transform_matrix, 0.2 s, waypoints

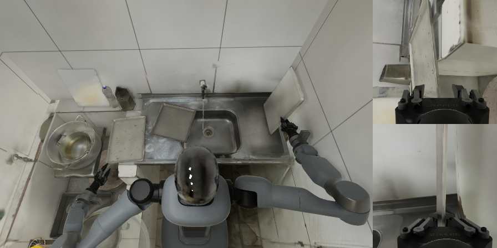R 482 -554 186, 94 4 -34, 0 -99 -11, 13. L 232 551 11, 91 -27 -30, -32 -2 -95, 53. Camera -172 15 1266, 50 2 -87, 0 -100 -2
right matrix: 0.338 0.001 0.941 0.482 -0.099 -0.994 0.036 -0.554 0.936 -0.106 -0.336 0.186; gripper: 0.013
left matrix: -0.252 -0.320 0.913 0.232 -0.962 -0.018 -0.272 0.551 0.103 -0.947 -0.303 0.011; gripper: 0.053

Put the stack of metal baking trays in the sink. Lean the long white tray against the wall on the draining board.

right matrix: 0.349 -0.002 0.937 0.482 -0.103 -0.994 0.036 -0.553 0.932 -0.109 -0.347 0.174; gripper: 0.000
left matrix: -0.250 -0.319 0.914 0.232 -0.962 -0.020 -0.271 0.551 0.105 -0.948 -0.302 0.011; gripper: 0.054
